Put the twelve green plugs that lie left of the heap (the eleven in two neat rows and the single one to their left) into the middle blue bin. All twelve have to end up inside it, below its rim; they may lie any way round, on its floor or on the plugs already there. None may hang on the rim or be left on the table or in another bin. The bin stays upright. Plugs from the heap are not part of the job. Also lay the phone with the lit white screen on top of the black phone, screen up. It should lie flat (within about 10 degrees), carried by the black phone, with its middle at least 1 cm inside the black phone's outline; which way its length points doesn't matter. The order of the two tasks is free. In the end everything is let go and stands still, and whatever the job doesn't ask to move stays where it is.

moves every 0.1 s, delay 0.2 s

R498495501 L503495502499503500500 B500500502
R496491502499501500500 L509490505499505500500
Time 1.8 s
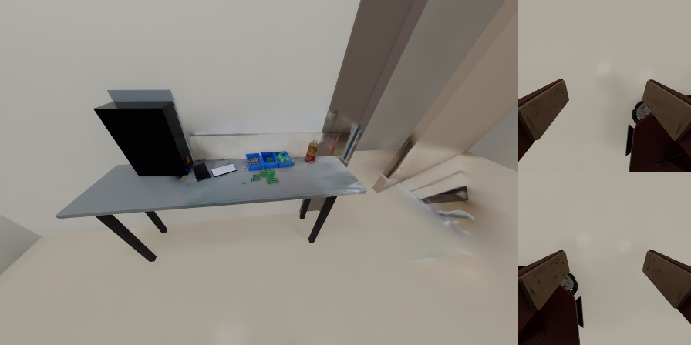C539 R599725247500598521600500500074e605622167 L394724247498598521600502501074e390622167 E500539

R491482505498502500500 L515480509498510501500
R487474507497503501500 L521472512497515501500
R482464511496504501500 L528462517496521501500
R478457512495504500500 L533454520495525501500
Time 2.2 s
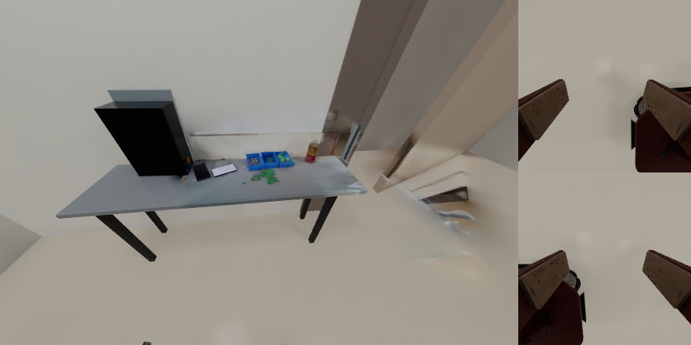C539 R597721248500598519600500500074e603623168 L397720249499598519600503491074e389623168 E500539

R474452514494504500500 L535450523495527502500
R473449515494504501500 L536448523494528502500
R473449515494504501500 L537448523495528502500
R472449515494504500500 L537449523495528502500
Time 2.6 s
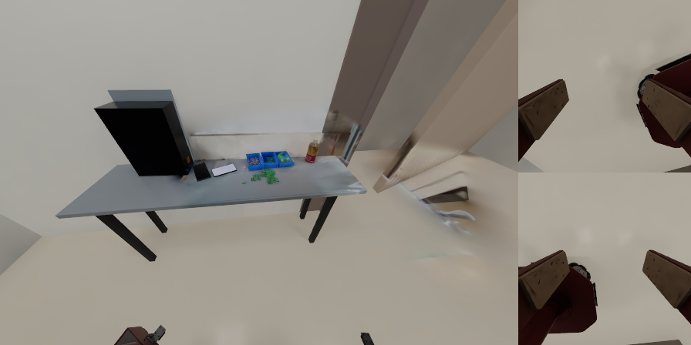C539 R586700254500600510600500494074e595626176 L411699258501600510587504451074e387626183 E500539

R470449514496504500500 L540449522496529501500
R468450512497505501500 L542449521497529501500
R466450510498505501500 L544451518498530501500
R465451509499504501500 L545451517500531500500
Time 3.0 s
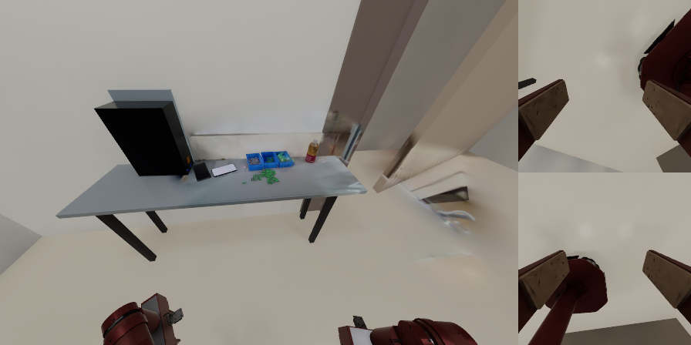C539 R574678259500600501599500488074e584629192 L427678266500600501557501418074e393628207 E500539

R464453507500504500500 L547453515500530499500
R462453505500505500500 L547453514500530499500
R464455505500504501500 L546454514501530499500
R467458505500504500500 L545455513501529499500e527470550
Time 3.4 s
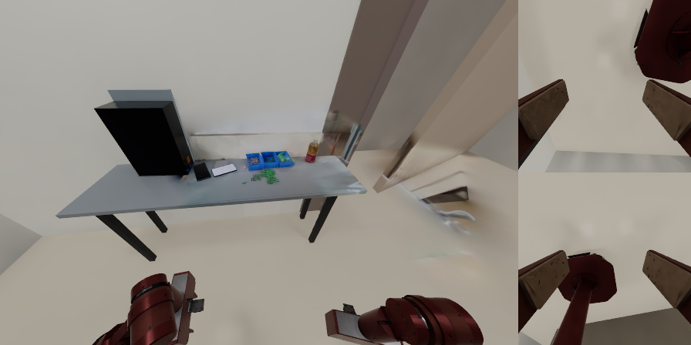C539 R558657262500600499598499481074e571627207 L446658273499600500513500401074e405623230 E500539

R472465504501504500500 L538462510500524499500e519470544
R477472503 L530470509500520500500
R485482502500502500500 L521479506501513500500
R491489502 L514486503501508499500
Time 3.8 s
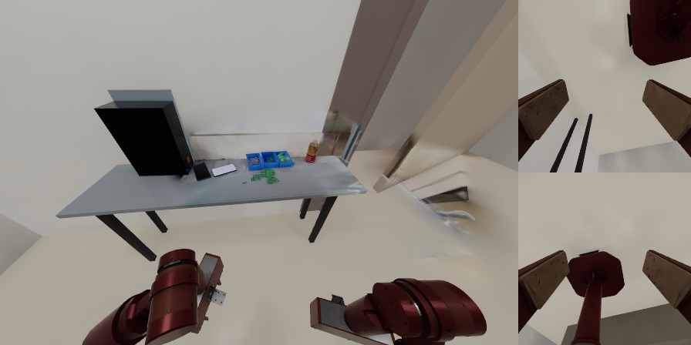C539 R546641264500600500597500476074e560622219 L461642278500600500477500403074e414613247 E500539

R496495501 L508493500500504499500e497490513
L503497500e493493510
hold
hold
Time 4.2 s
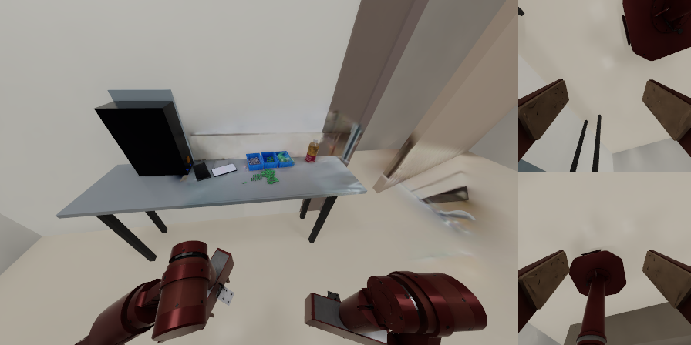C539 R541636264500600500597500475074e556619223 L467636279500600500463500407074e418607254 E500539

L501499499
L501499499
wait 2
B505499502
B510498504
B514498505
B517497506
B518497506
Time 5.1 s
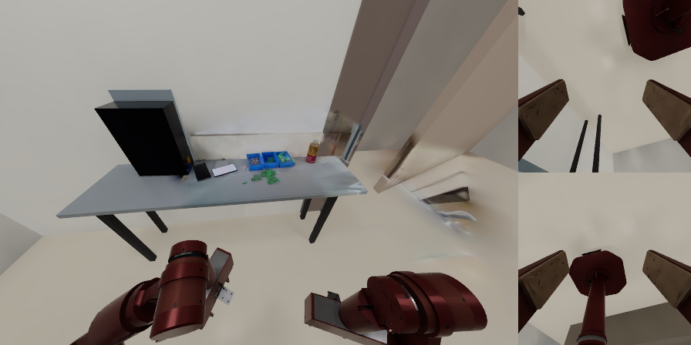C539 R541636264500600500597500475074e556619223 L467636279500600500463500407074e417607255 E500539

B518496506
B519496506
B519496506
B519496506
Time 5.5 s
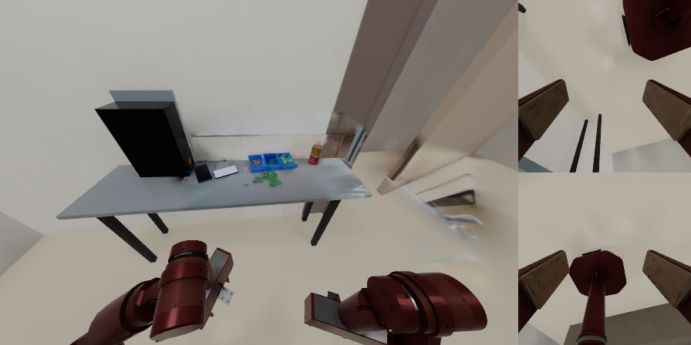C539 R541636264500600500597500475074e556619223 L467636279500600500463500407074e417607255 E500539

B519496506
B519496506
B518496506
B518496507
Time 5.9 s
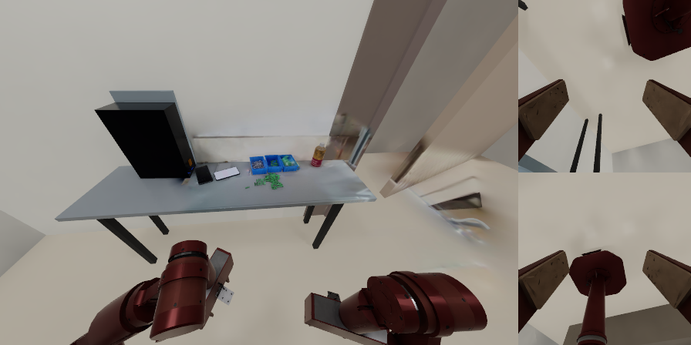C539 R541636264500600500597500475074e556619223 L467636279500600500463500407074e417607255 E500539

B518496507
B519496507
B519496506
B519497506
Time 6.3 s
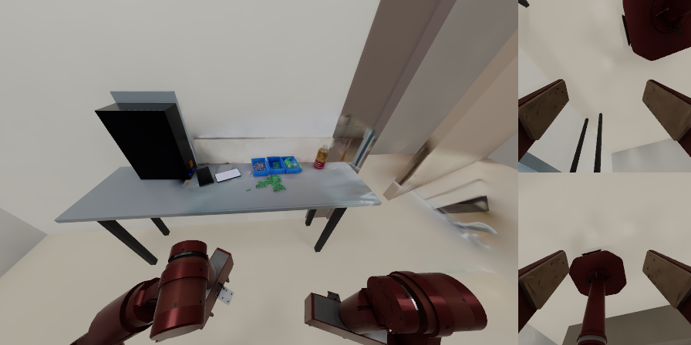C539 R541636264500600500597500475074e556619223 L467636279500600500463500407074e417607255 E500539

B519497506
B518496506
B518496507
B518496507
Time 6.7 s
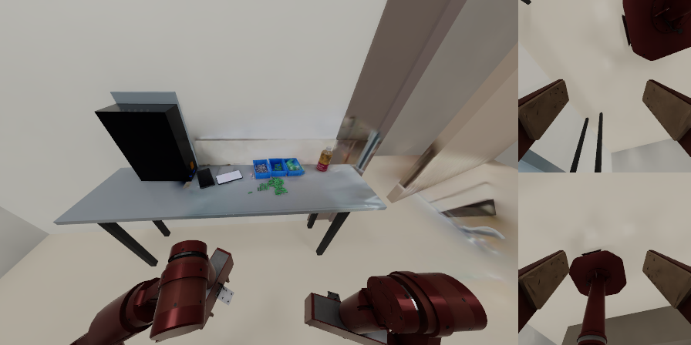C539 R541636264500600500597500475074e556619223 L467636279500600500463500407074e417607255 E500539

B518496506
B519496506
B519496506
B519496506
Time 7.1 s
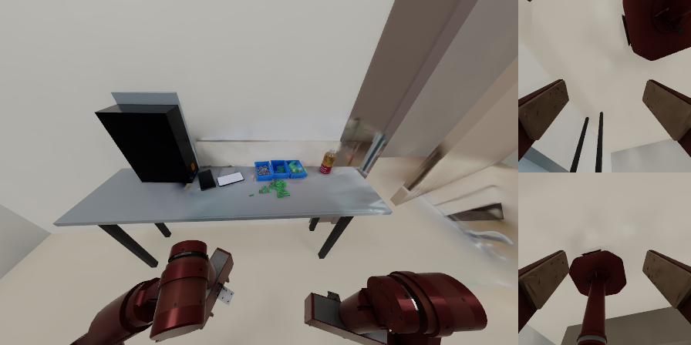C539 R541636264500600500597500475074e556619223 L467636279500600500463500407074e417607255 E500539

B519496507
B518496507
B518496506
B518496506
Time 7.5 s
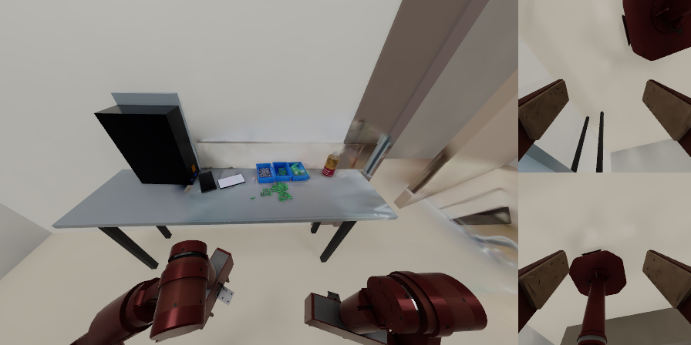C539 R541636264500600500597500475074e556619223 L467636279500600500463500407074e417607255 E500539

B518496506
B519497506
B519497507
B519497507
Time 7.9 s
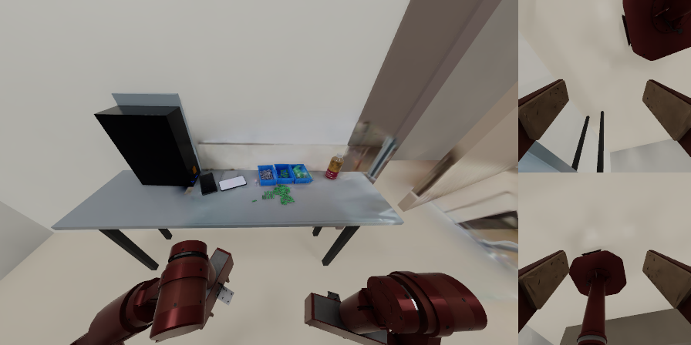C539 R541636264500600500597500475074e556619223 L467636279500600500463500407074e417607255 E500539

B519496506
B518496506
B518496506
B518496506
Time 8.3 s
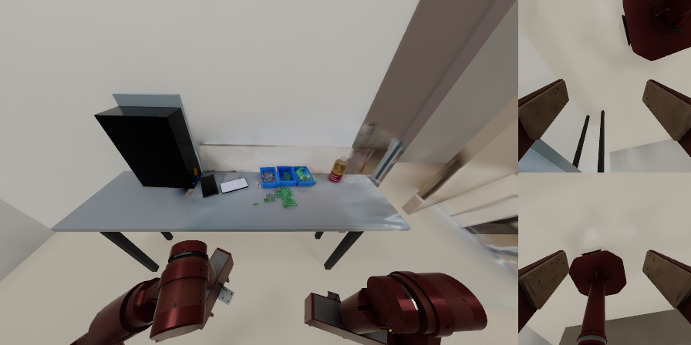C539 R541636264500600500597500475074e556619223 L467636279500600500463500407074e417607255 E500539

B518496507
B519496507
B519496507
B519496506
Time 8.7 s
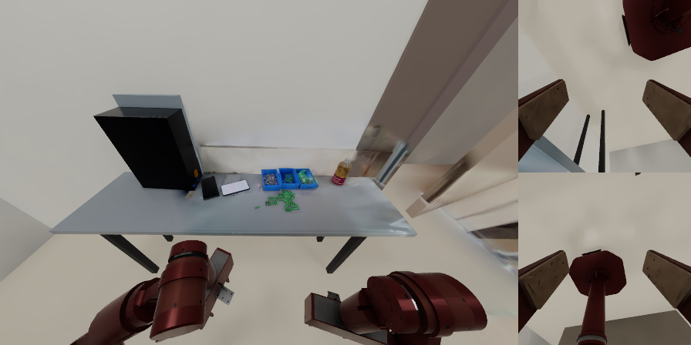C539 R541636264500600500597500475074e556619223 L467636279500600500463500407074e417607255 E500539

B519496506
B518496506
B518496506
B518496506
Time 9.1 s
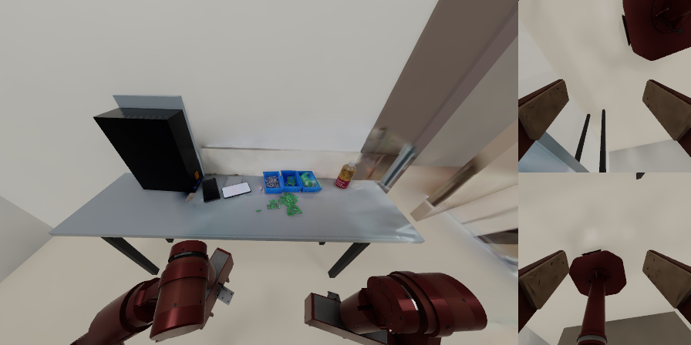C539 R541636264500600500597500475074e556619223 L467636279500600500463500407074e417607255 E500539

B518496507
B519496507
B519496507
B519496506
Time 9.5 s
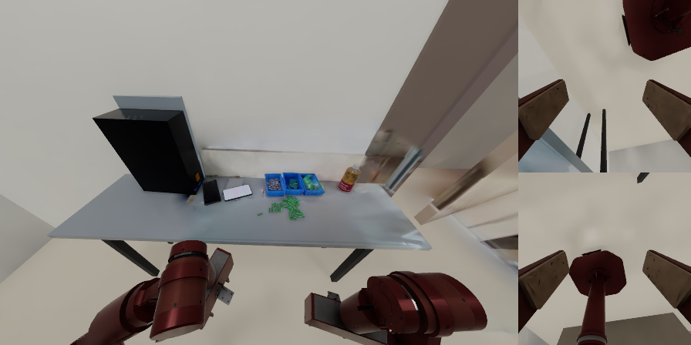C539 R541636264500600500597500475074e556619223 L467636279500600500463500407074e417607255 E500539

B518496506
B518496506
B518496506
B518496507
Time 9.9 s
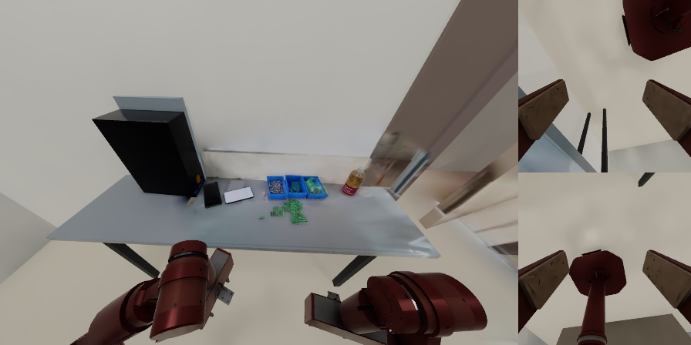C539 R541636264500600500597500475074e556619223 L467636279500600500463500407074e417607255 E500539

B519496507
B519496506
B519497506
B518497506
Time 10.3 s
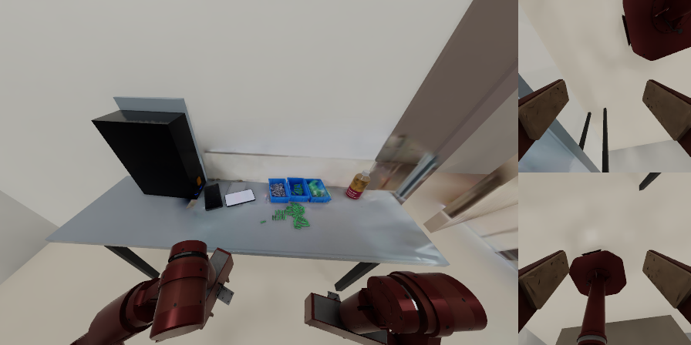C539 R541636264500600500597500475074e556619223 L467636279500600500463500407074e417607255 E500539

B518497506
B518497507
B518497507
B519497507
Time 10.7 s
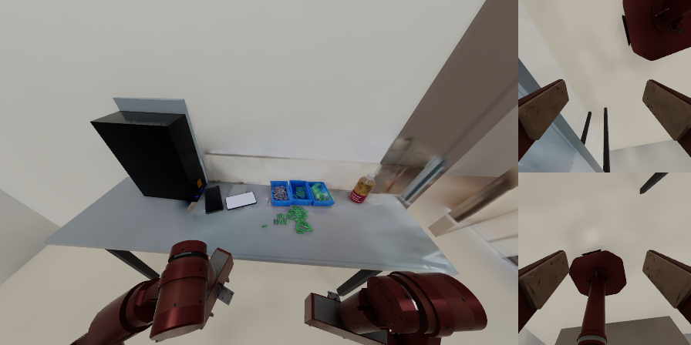C539 R541636264500600500597500475074e556619223 L467636279500600500463500407074e417607255 E500539

B519497506
B519497506
B519497506
B519497506
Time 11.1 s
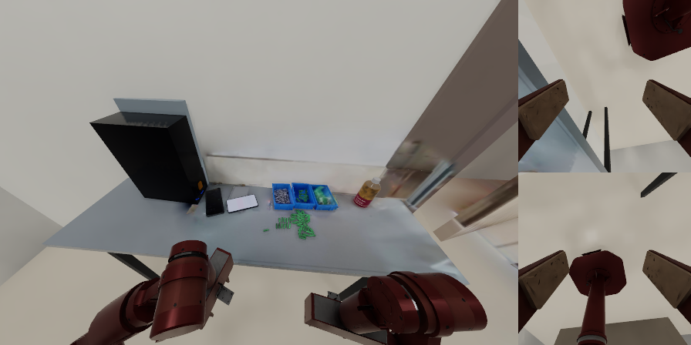C539 R541636264500600500597500475074e556619223 L467636279500600500463500407074e417607255 E500539

B518498506
B518498507
B518498507
B519498507
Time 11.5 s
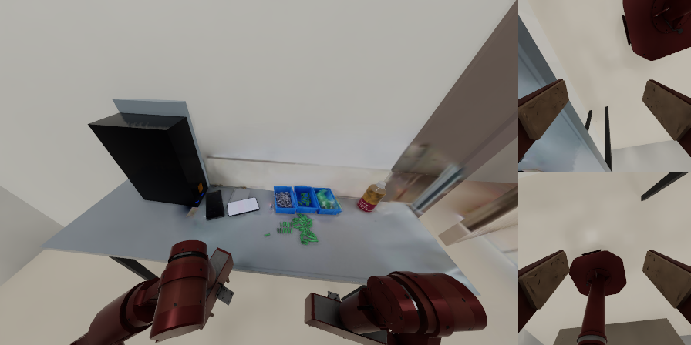C539 R541636264500600500597500475074e556619223 L467636279500600500463500407074e417607255 E500539

B519498506
B519498506
B519498506
B519498506
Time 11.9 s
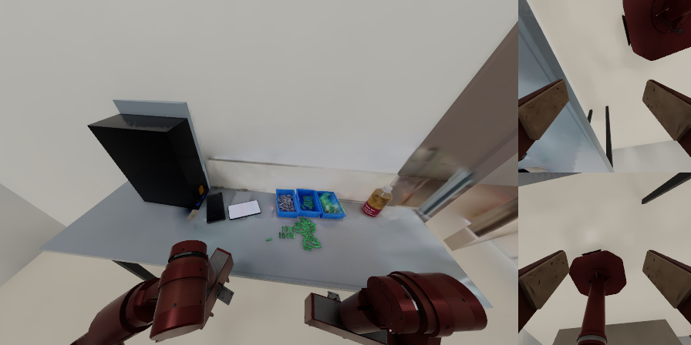C539 R541636264500600500597500475074e556619223 L467636279500600500463500407074e417607255 E500539

B519498507
B519498507
B519498506
B519498506
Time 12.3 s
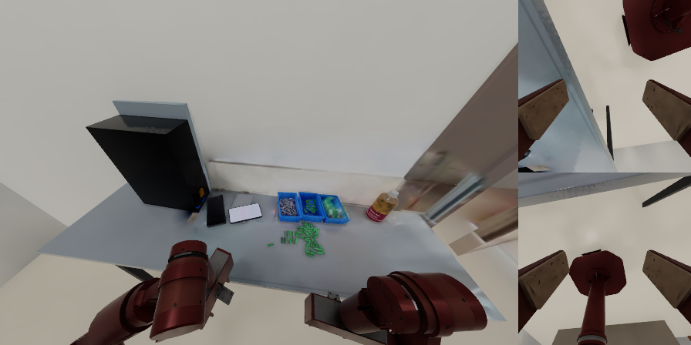C539 R541636264500600500597500475074e556619223 L467636279500600500463500407074e417607255 E500539

B519498506
B519498506
B519498507
B519498507
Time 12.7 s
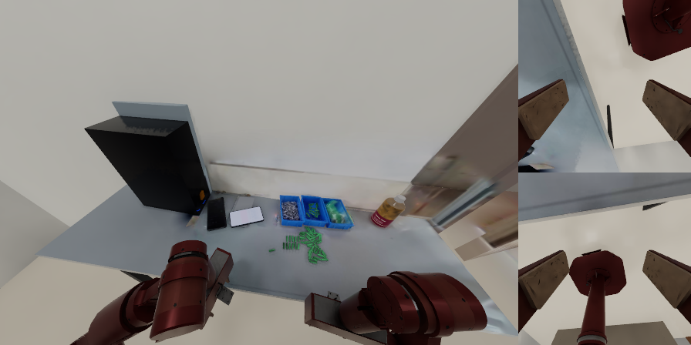C539 R541636264500600500597500475074e556619223 L467636279500600500463500407074e417607255 E500539

B519498507
B519498507
B518498506
B518498506
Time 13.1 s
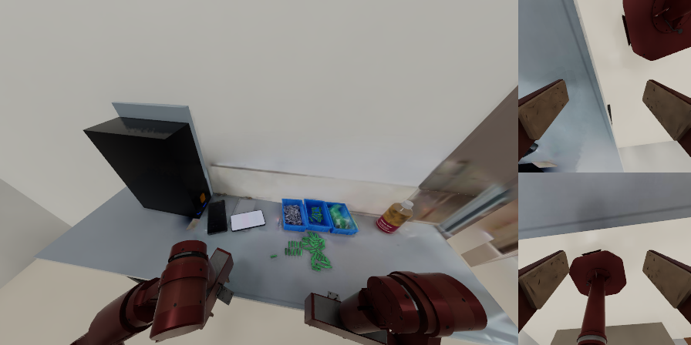C539 R541636264500600500597500475074e556619223 L467636279500600500463500407074e417607255 E500539

B518498506
B519498506
B519498506
B519498507
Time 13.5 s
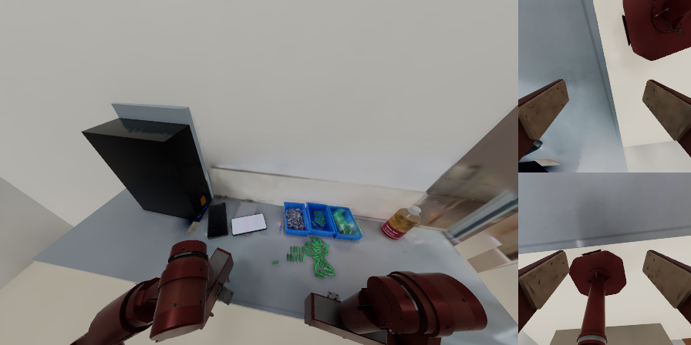C539 R541636264500600500597500475074e556619223 L467636279500600500463500407074e417607255 E500539

B519498507
B519498506
B519498506
B519498506
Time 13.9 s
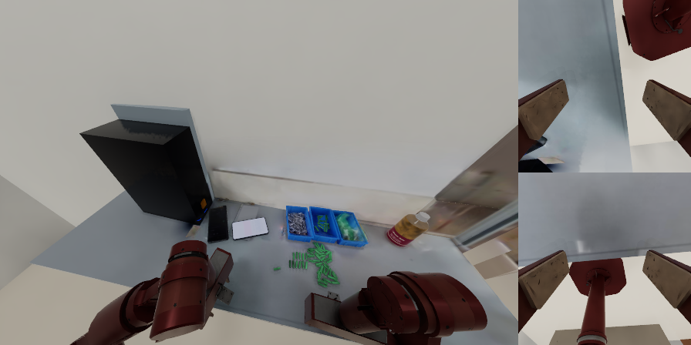C539 R541636264500600500597500475074e556619223 L467636279500600500463500407074e417607255 E500539

B519498506
B519498507
B519499507
B519499506
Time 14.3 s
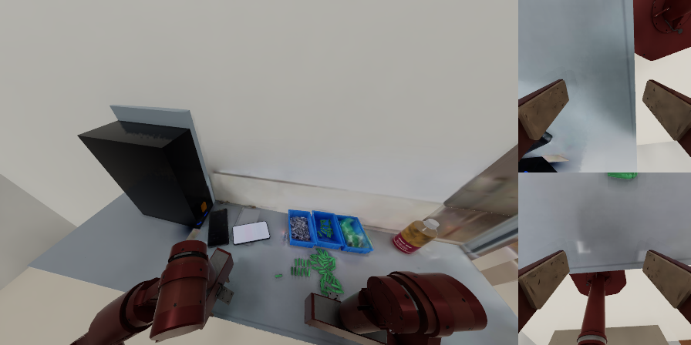C539 R541636264500600500597500475074e556619223 L467636279500600500463500407074e417607255 E500539

B519498506
B519498506
B519498506
B519498507
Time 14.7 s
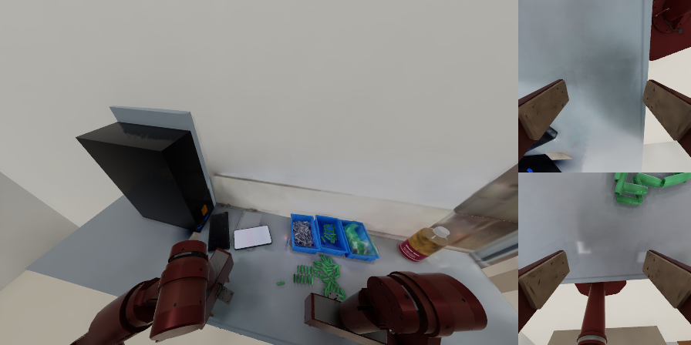C539 R541636264500600500597500475074e556619223 L467636279500600500463500407074e417607255 E500539

B519498507
B519498506
B519498506
B519498506
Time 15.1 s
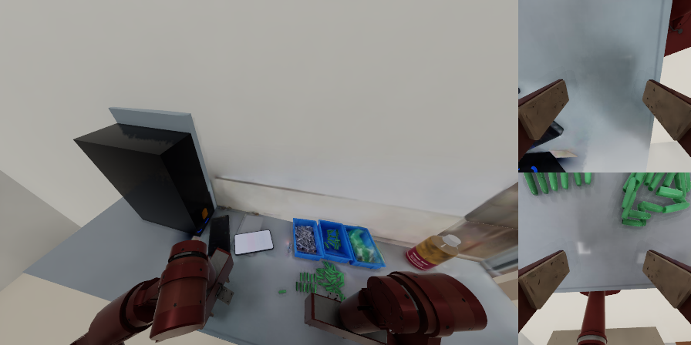C539 R541636264500600500597500475074e556619223 L467636279500600500463500407074e417607255 E500539

B519498506
B518498507
B519498507
B519498507
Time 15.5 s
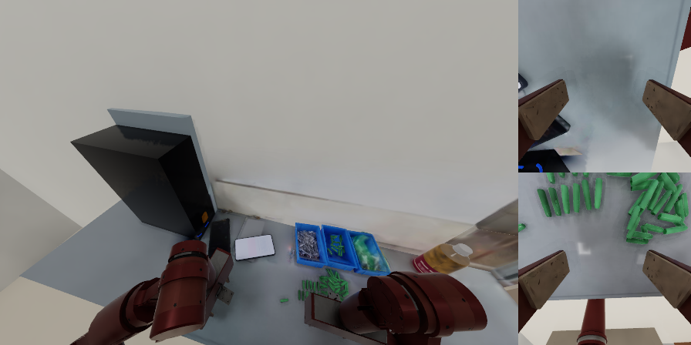C539 R541636264500600500597500475074e556619223 L467636279500600500463500407074e417607255 E500539

B519498506
B519498506
B519498506
B519498506
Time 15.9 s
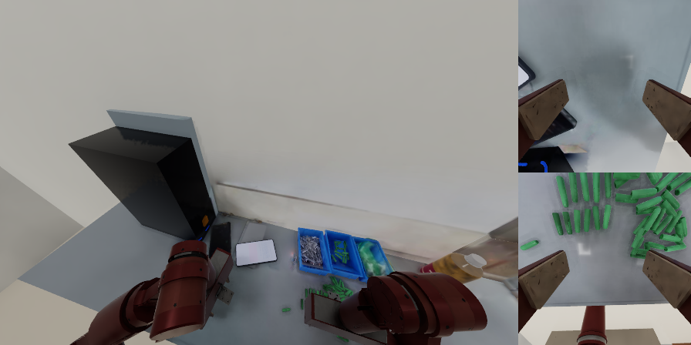C539 R541636264500600500597500475074e556619223 L467636279500600500463500407074e417607255 E500539

B519498507
B519498507
B519498507
B519498506
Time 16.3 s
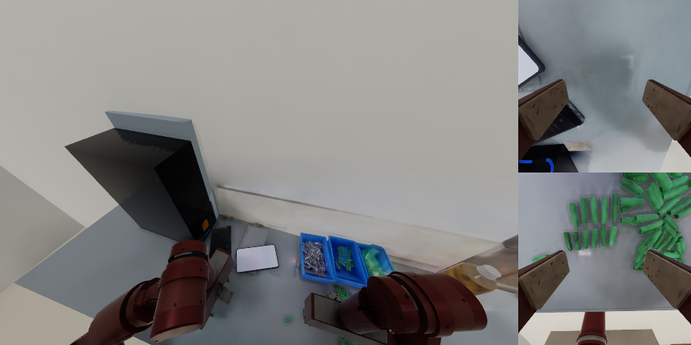C539 R541636264500600500597500475074e556619223 L467636279500600500463500407074e417607255 E500539

B519498506
B519498506
B519498506
B519498506
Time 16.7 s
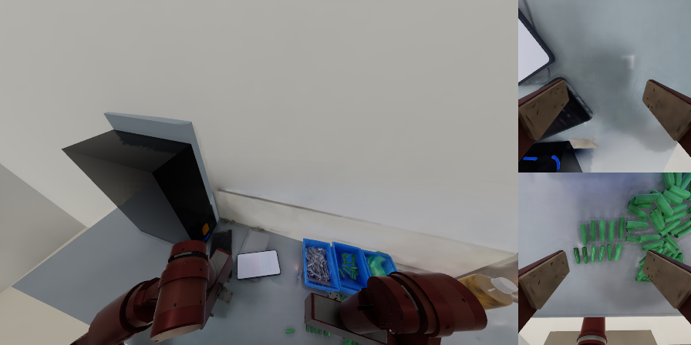C539 R541636264500600500597500475074e556619223 L467636279500600500463500407074e417607255 E500539

B514499505
B509499503
hold
hold
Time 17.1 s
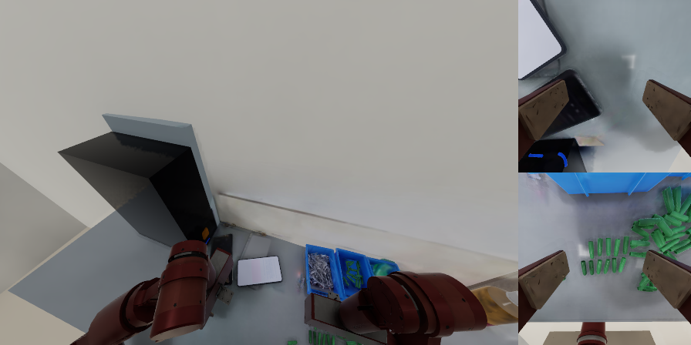C539 R541636264500600500597500475074e556619223 L467636279500600500463500407074e417607254 E500539

hold
hold
E460706
E460706
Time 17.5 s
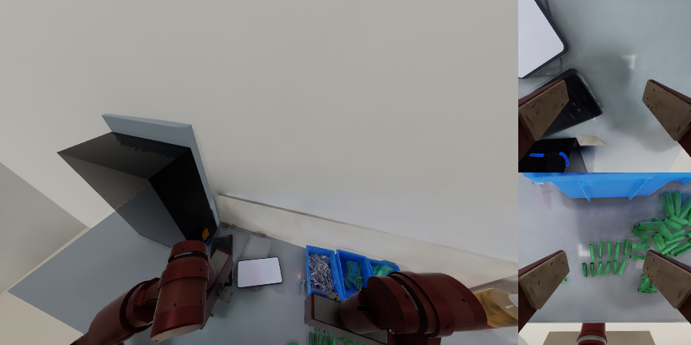C539 R541636264500600500597500475074e556619223 L467636279500600500463500407074e417607255 E499543

E485660
E499590
E500524
hold
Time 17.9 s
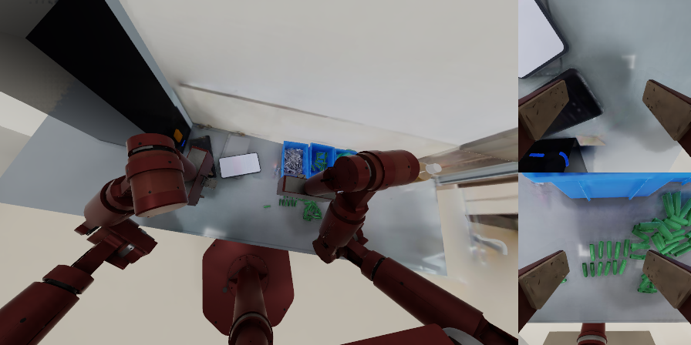C574 R538626269500600500599500485074e556609230 L462626276500600500473500404074e415597246 E492575

hold
R499502496
R498504493
R496508488500502500500
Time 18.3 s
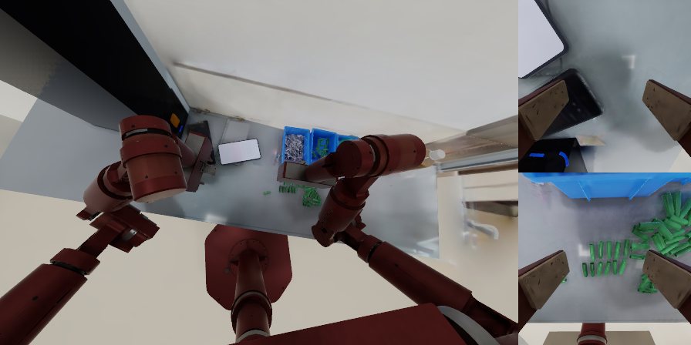C579 R537625269500600500599500485074e556608230 L462625277500600500473500404074e415596247 E492580

R496511484
R497509486
R498506491500501500500
R498503496
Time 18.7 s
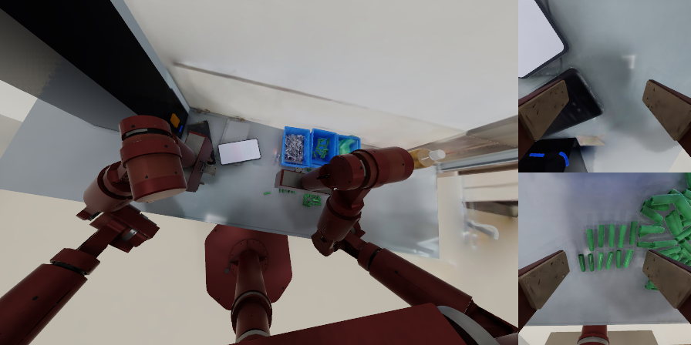C579 R536628265500600500599500483074e556609224 L462625277500600500473500404074e415596247 E492580

hold
hold
hold
R501502499500502500500
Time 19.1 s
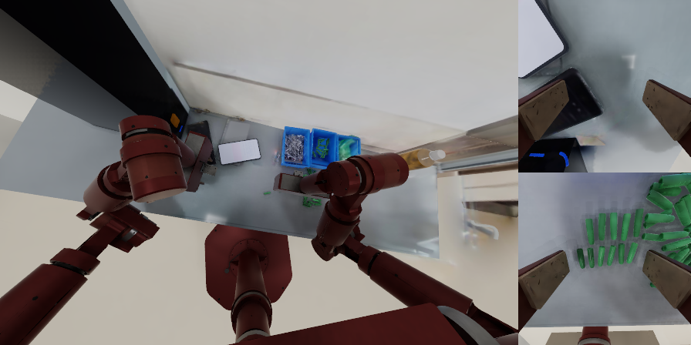C579 R536629263500600500598500483074e556610221 L462625277500600500473500404074e415596247 E492580

R501504499499504501500
R500506499499504501500
R500508500500503500500
R500507500
R500506499
